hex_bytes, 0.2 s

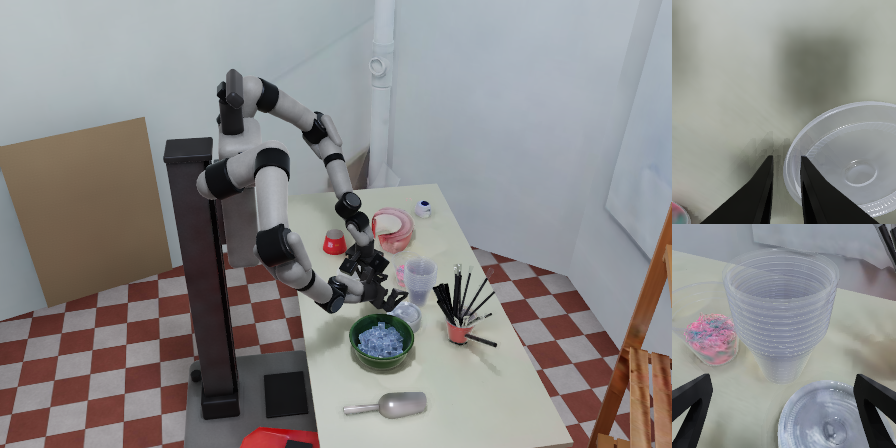R 167 1175 1402, 79 29 54, 56 1 -83, 89. L 87 1260 1555, 0 100 -1, -82 0 57, 17. Camera 1285, 0 56 83, 100 0 0

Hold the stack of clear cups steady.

8008008008008008000008008057CA800800800CBD
